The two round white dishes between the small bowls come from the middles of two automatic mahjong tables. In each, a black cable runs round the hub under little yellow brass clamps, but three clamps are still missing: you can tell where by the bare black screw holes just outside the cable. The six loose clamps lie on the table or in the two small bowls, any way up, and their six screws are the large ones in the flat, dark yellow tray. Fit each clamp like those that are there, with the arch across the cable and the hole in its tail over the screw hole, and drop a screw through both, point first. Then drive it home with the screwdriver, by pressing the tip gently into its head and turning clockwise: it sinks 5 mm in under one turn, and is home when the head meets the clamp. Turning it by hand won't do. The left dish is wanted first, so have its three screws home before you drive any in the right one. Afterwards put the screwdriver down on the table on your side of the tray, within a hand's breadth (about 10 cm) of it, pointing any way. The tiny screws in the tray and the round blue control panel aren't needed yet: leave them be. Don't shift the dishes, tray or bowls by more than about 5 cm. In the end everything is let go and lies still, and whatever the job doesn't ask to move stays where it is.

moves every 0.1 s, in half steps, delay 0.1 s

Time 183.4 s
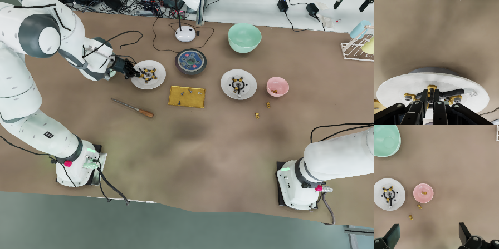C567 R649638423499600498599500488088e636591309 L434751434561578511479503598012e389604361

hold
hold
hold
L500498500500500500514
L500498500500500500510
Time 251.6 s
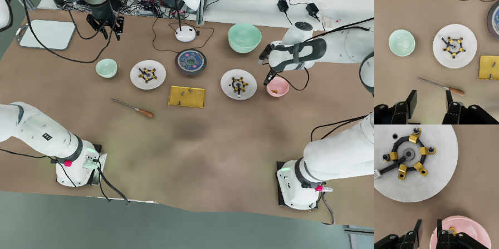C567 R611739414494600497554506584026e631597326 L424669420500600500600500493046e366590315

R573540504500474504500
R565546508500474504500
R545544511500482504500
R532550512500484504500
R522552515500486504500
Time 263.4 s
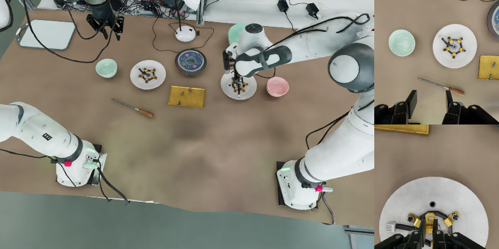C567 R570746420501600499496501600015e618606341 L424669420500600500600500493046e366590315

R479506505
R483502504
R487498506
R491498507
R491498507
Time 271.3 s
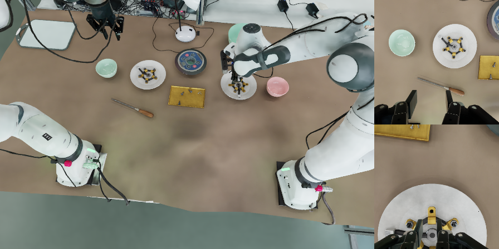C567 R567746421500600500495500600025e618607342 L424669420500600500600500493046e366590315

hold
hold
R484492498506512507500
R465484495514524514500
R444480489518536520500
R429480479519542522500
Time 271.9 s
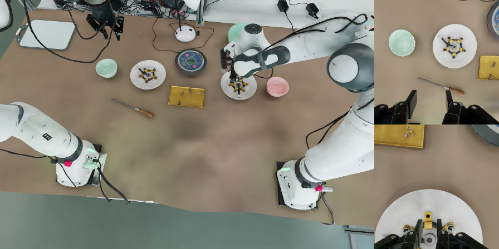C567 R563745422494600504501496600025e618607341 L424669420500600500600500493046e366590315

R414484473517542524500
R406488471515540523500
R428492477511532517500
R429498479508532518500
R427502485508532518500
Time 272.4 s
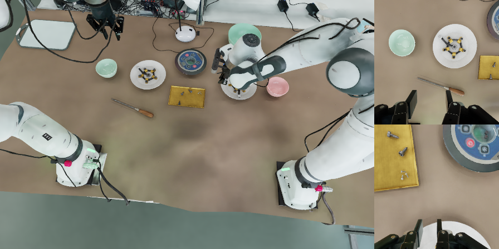C567 R547742419482597517524487596025e614605337 L424669420500600500600500493046e366590315

R431504489508530518500
R421514487507530520500
R413522486507532522500
R419528488507528520500
R414538489507528522500
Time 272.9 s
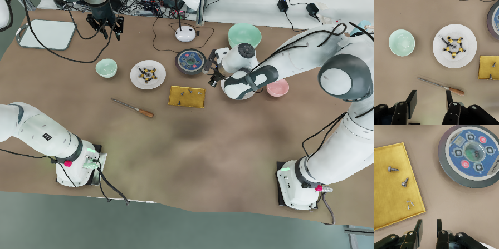C567 R533740417473592528542486589025e607606335 L424669420500600500600500493046e366590315

R410544489505530526500
R423542494504526523500
R427546496504526523500
R434544500503524520500
R437542504503522520500
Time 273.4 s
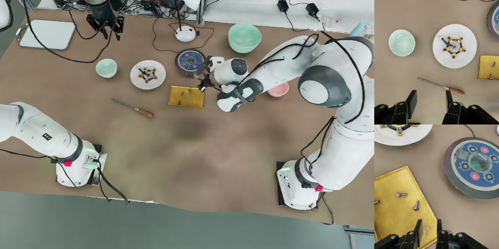C567 R520744414464586537558489581025e596611334 L424669420500600500600500493046e366590315

R444538506502518516500
R450540509502516516500
R458538510501516515500
R462538509501514513500
R465536508499512513500
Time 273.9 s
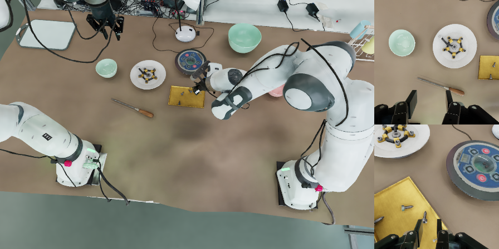C567 R514748413459581542566494575025e589616335 L424669420500600500600500493046e366590315

R466536506499512513500
R464534505499512513500
R463534503499510513500
R465532502500508511500
R470528501500506506500
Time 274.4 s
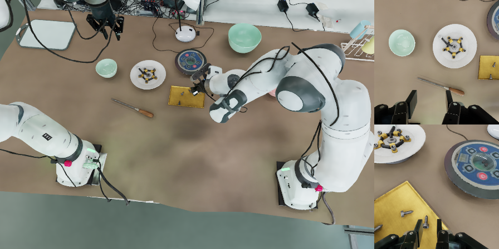C567 R512750414457578546571498570025e586620336 L424669420500600500600500493046e366590315

R472524500499504504500
R474520501
R476518501
R478518502
R482520502
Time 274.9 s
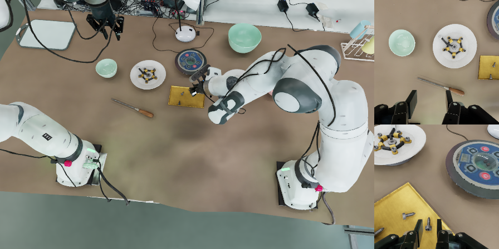C567 R510751413456577547572499569025e584622336 L424669420500600500600500493046e366590315

R487516501
R493510502
R499504502
hold
R504494500
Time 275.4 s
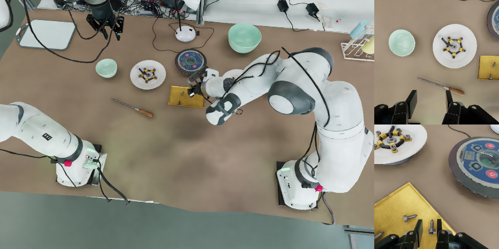C567 R508754414456577547573499569025e582625336 L424669420500600500600500493046e366590315

R503494499
R501494496
R501494496
R501494496
R501494496
R501494496
R501494496
R501502498
R501508498
R503512499
R501518498
R500524500500502500500
R500524500
R500524500
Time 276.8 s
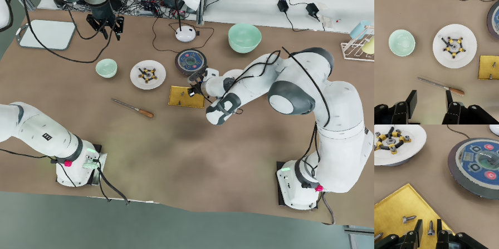C567 R508754414456577547573499569025e582625337 L424669420500600500600500493046e366590315

R499522502
R499520502
R497516503
R496510505
R495504507
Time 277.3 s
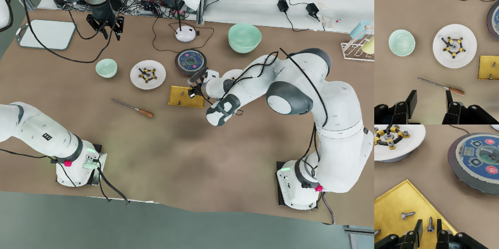C567 R509757414457577547573500568025e581626337 L424669420500600500600500493046e366590315

R495500507
R498496506
R501496503
hold
hold
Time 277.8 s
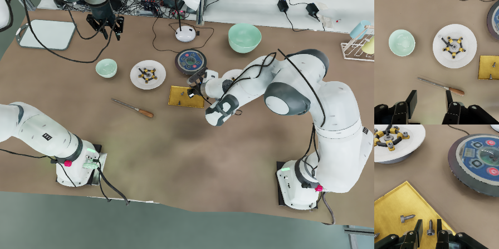C567 R508757415456576547573500568025e580627337 L424669420500600500600500493046e366590315

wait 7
R503504499
R503506499
R503510499
R503514499
R503516499
R501518498
R500514500
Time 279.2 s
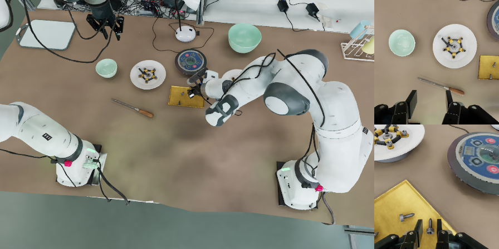C567 R508758414457577547573499568025e580628337 L424669420500600500600500493046e366590315

R497510501
R497506503
R497504503
R497504503
R497504503
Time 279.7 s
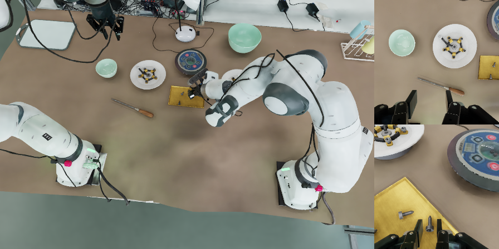C567 R509759414457577547573499568025e580628338 L424669420500600500600500493046e366590315

R497504503
R495502502
R495500502
R495498502
R497498501
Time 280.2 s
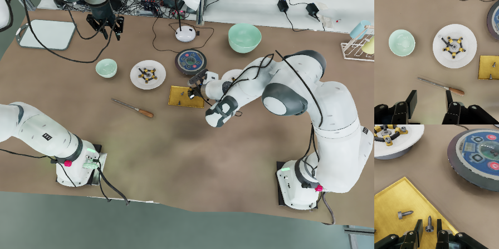C567 R508760414457577547573499568025e579629338 L424669420500600500600500493046e366590315

hold
hold
hold
R501502498498498499475
R501502498498498499475
R500502500498498499475
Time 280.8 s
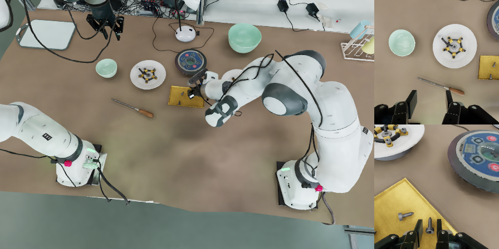C567 R508759414457577548573499568019e579629338 L424669420500600500600500493046e366590315

R502500501498500499488
R502500501498500499488
R502500501498498499488
hold
hold
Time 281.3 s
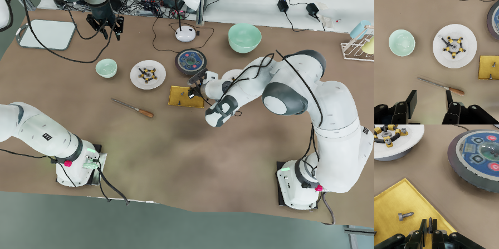C567 R508759414456577547574500568012e580629338 L424669420500600500600500493046e366590315

hold
hold
hold
R500500496
R500500496
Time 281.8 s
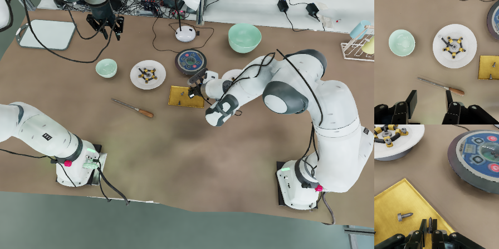C567 R508759415456577547573500568012e580629339 L424669420500600500600500493046e366590315

R501500496
R501500496
R501500496
R501500496
R501500496
R501500496
R501500496
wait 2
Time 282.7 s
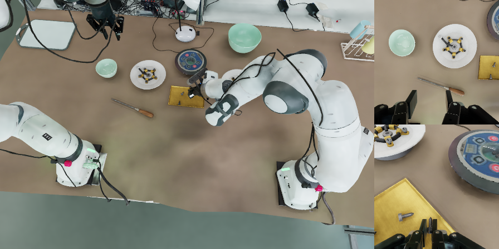C567 R508759415456577546573500569012e581628339 L424669420500600500600500493046e366590315

hold
R501486496
R503472497
R518444498489498489490
R532418501480492480490
R554402505472490472490
R569392511469488469490
R580402514470486467490
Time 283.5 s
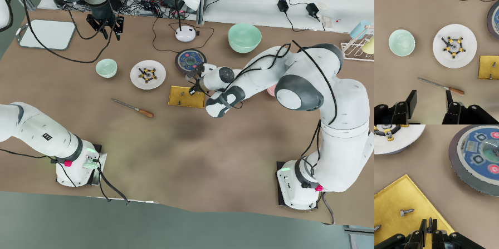C567 R511753414465587535570500571012e588620337 L424669420500600500600500493046e366590315

R582420514470482467490
R576442514472480468490
R566458519472478468490
R560470523474478468490
R556476526474478467490
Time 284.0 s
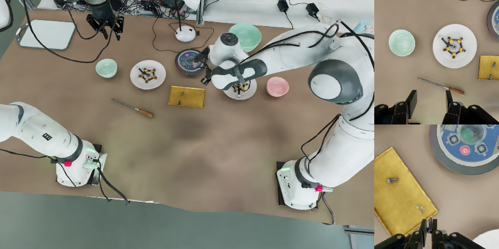C567 R531740414488599511564499577012e603608335 L424669420500600500600500493046e366590315

R556482528474478467490
R556488532474478467490
R553500540474478467490
R552514543474478467490
R546528543475478465490
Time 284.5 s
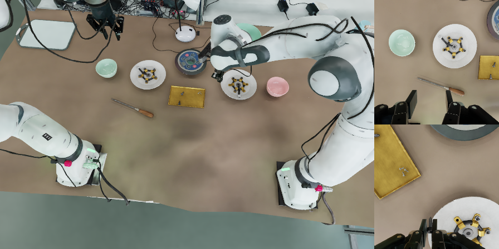C567 R548734415515599492555499584012e604610338 L424669420500600500600500493046e366590315

R539536543477480465490
R514536537483484476490
R504538536484484479490
R499536532486482482490
R499534530486482482490
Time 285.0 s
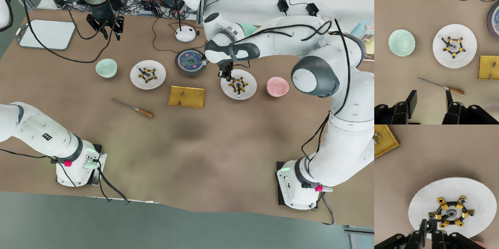C567 R561737417538590481548498588012e599619346 L424669420500600500600500493046e366590315

R491530529490486488490
R486532527491486490490
R484532526492486493490
R484532524490486492490
R483534521491488490490
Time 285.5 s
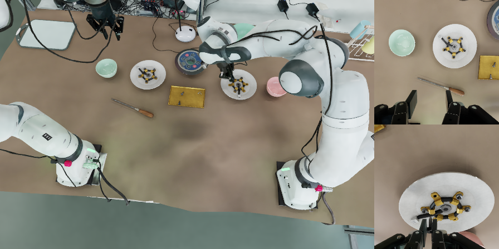C567 R565739418550583477544498590012e594626350 L424669420500600500600500493046e366590315

R483536521491488490490
R483538523492488493490
R479534522493488497490
R475528520495490502490
R473524520496490505490
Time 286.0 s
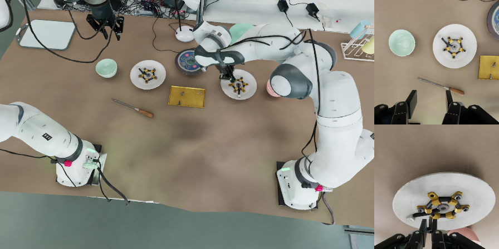C567 R566742419558578475542498591012e591633352 L424669420500600500600500493046e366590315

R474520518498492506490
R475518516498492506490
R475518516498492506490
R478518513498492506490
R481516510499496504490
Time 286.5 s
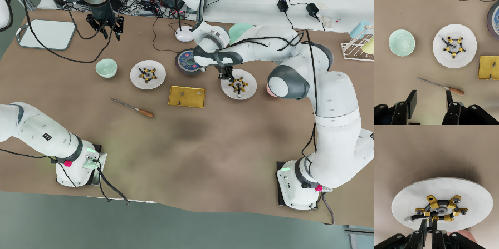C567 R565742420558578476539499592012e590635352 L424669420500600500600500493046e366590315

R489512506
R494506504
hold
hold
R500498496
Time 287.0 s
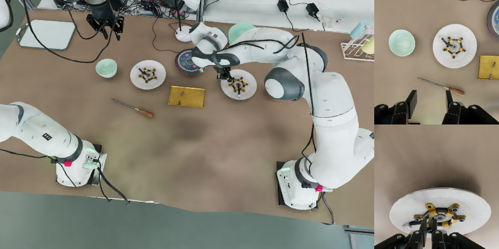C567 R563744422558578477537499593012e588638353 L424669420500600500600500493046e366590315

R498498493
R498498493
R500498494
R500498494
R501498496
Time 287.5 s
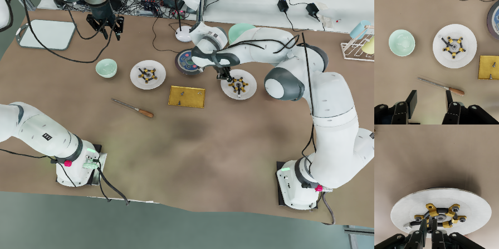C567 R563745422558578477538500593012e588638353 L424669420500600500600500493046e366590315

R503498497
R503498497
R503504497499498502490
R503510497497496501490
R501514496497496503490
R502520494495494502490
R501524496495494502490
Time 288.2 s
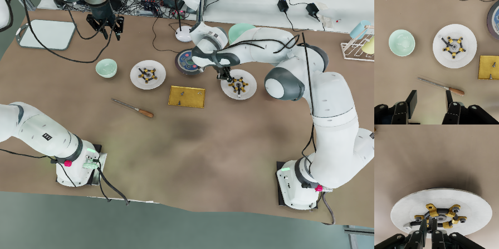C567 R563745422557578476537501593012e589638353 L424669420500600500600500493046e366590315

R501526496495494502490
R501524498
R498522499
R498520499
R497518501
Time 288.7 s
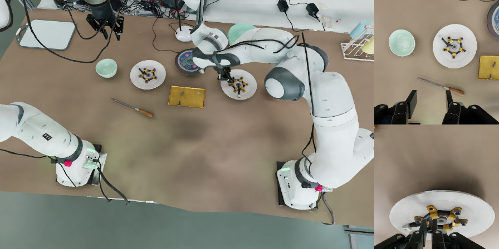C567 R564746421557578476535503594012e589638353 L424669420500600500600500493046e366590315

R497516501
R497516501
R498514499
R498510499
R499506502
hold
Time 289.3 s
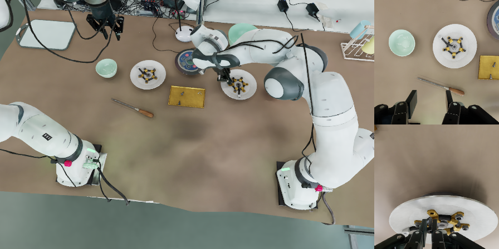C567 R564749421557578475535504594012e589639354 L424669420500600500600500493046e366590315

R499496504
R499496504
R499496504
R500496504
R500496504
R500496504
R500496504
R501496503
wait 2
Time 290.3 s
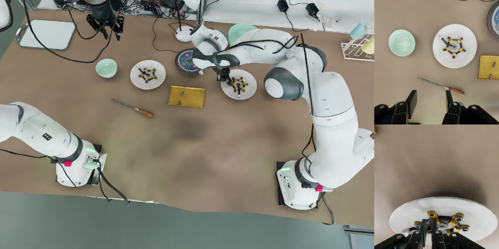C567 R563749421557579476534504594012e589639354 L424669420500600500600500493046e366590315

hold
R503502499
R503506499
R503506499
R503506499
R503506499
R503506499
R501506498
R501504498
hold
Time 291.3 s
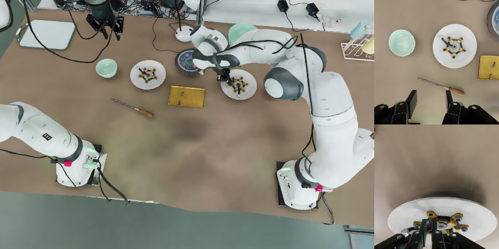C567 R564749421557578476534504594012e589639354 L424669420500600500600500493046e366590315

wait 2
R500502500
R497506501
R497506501
R497506501
R497504501
R497502501
hold
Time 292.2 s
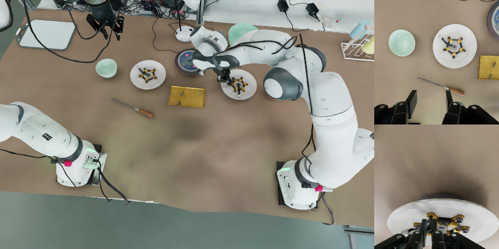C567 R564750421557578476534504594012e588640354 L424669420500600500600500493046e366590315

R497502503
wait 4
R500504500
R500506500
R501504498
hold
hold
hold
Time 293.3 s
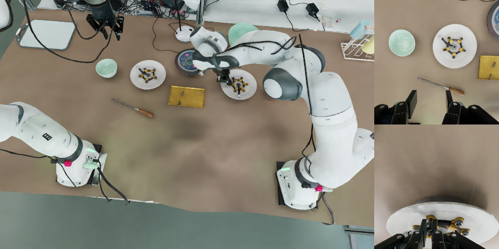C567 R563751421557578476534504594012e588640355 L424669420500600500600500493046e366590315

hold
R500502500
R500506500
R500508500
R500510500
R500508500
R500506500
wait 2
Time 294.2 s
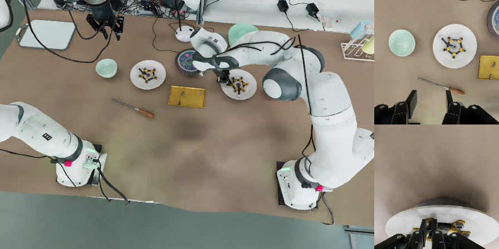C567 R564752421557578476534504594012e588641355 L424669420500600500600500493046e366590315

hold
R500500500500500500514
R500498500500500500510
R500498500500500500510
hold
